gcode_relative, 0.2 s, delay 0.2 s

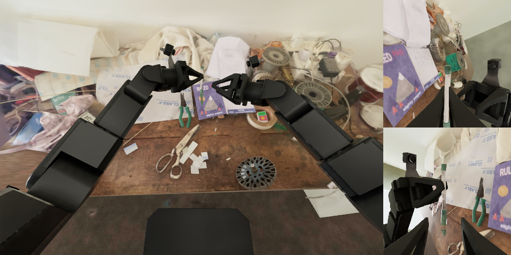R 592 -50 196, 41 86 -29, 30 -43 -85, 43. L 641 7 195, 37 -88 -30, -32 -42 85, 6. Base. Camera 218 27 600, 49 1 -87, 1 -100 -1

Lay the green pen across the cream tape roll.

T1 G91 G1 X6.1 Y7.6 Z-3.3 A-0.6 B-0.2 C-0.1 S42.4
T2 G91 G1 X0.0 Y0.0 Z0.0 A0.0 B0.0 C0.0 S0.9
